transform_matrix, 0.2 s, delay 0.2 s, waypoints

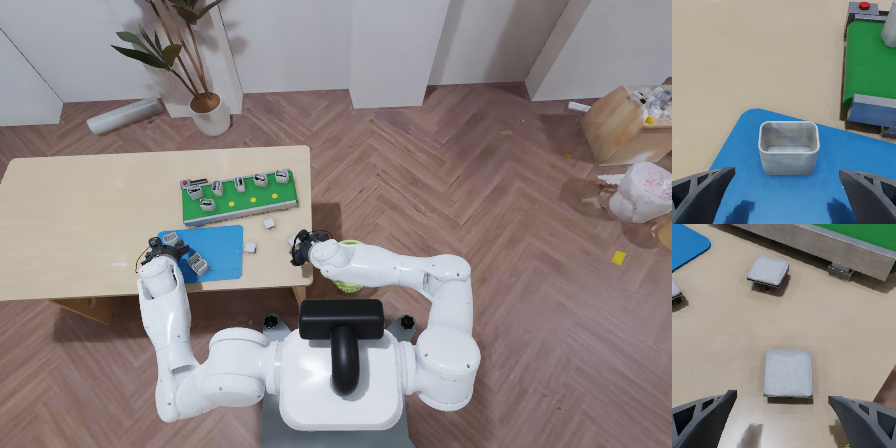R 437 132 60, 52 48 -71, 68 -73 1, 58. L 424 574 75, 70 31 -65, 40 -92 0, 64. Camera -83 3 1227, 46 1 -89, 0 -100 -1
right matrix: 0.514 0.683 0.520 0.437 0.485 -0.731 0.481 0.132 0.708 0.005 -0.706 0.060; gripper: 0.058
left matrix: 0.594 0.403 0.696 0.424 0.260 -0.915 0.308 0.574 0.761 -0.002 -0.648 0.075; gripper: 0.064

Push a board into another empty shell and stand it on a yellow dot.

right matrix: 0.518 0.674 0.526 0.438 0.479 -0.738 0.475 0.132 0.709 0.006 -0.705 0.058
left matrix: 0.594 0.402 0.697 0.427 0.260 -0.915 0.307 0.575 0.762 -0.001 -0.648 0.074; gripper: 0.065
